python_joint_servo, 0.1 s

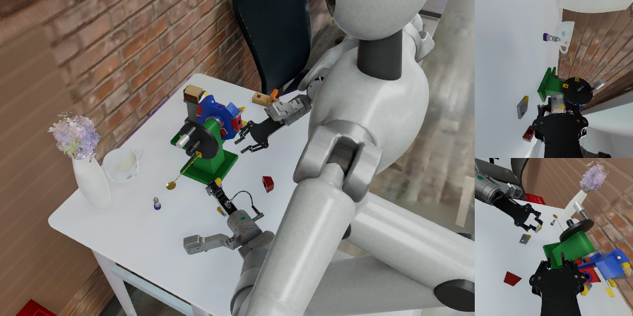R joints 44 67 -97 -131 21 13 -18, 309 -31 134, 56 69 -45, 81 -34 48, 24. L joints -7 65 76 -116 -148 -21 -32, 317 118 85, 80 -54 -24, 32 6 94, 32. Camera -76 710 983, 32 -60 -73, -88 -47 0
right.servo_j([0.771, 1.176, -1.697, -2.282, 0.371, 0.221, -0.311])
right.gripper.move(0.024)
left.servo_j([-0.122, 1.143, 1.333, -2.027, -2.590, -0.362, -0.560])
left.gripper.move(0.032)

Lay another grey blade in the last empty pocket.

right.servo_j([0.789, 1.109, -1.642, -2.292, 0.575, 0.299, -0.278])
right.gripper.move(0.025)
left.gripper.move(0.000)
